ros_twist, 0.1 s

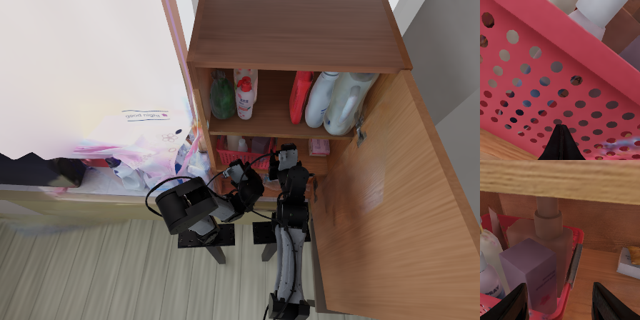R 223 -129 209, 97 11 -21, 12 -99 2, 45. L 241 -27 84, 96 -11 -25, 5 -83 56, 0. Camera -196 11 972, 46 -1 -89, -5 -100 -1

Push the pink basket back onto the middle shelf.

right_twist: {linear: {x: 0.000, y: 0.000, z: 0.000}, angular: {x: 0.00, y: 0.00, z: 0.00}}
right_gripper: {position: 0.045}
left_twist: {linear: {x: -0.006, y: -0.074, z: -0.022}, angular: {x: 0.15, y: 0.00, z: -0.39}}
left_gripper: {position: 0.000}
